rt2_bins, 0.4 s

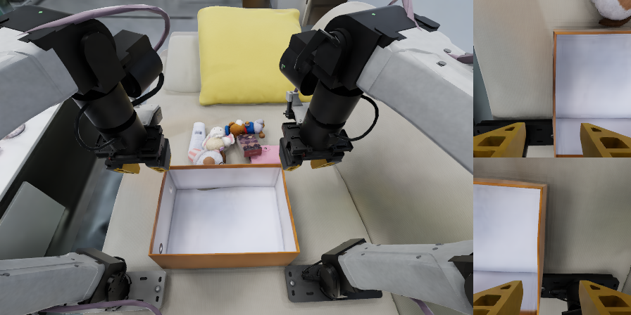R 186 -154 200, 2 0 -100, 6 -100 1, 40. L 188 146 196, 3 -3 -100, 0 -100 3, 39. Camera -51 -7 556, 58 -4 -81, -4 -100 2

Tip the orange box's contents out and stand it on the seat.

0 127 128 129 128 129 129 146 128 128 128 128 128 128 147
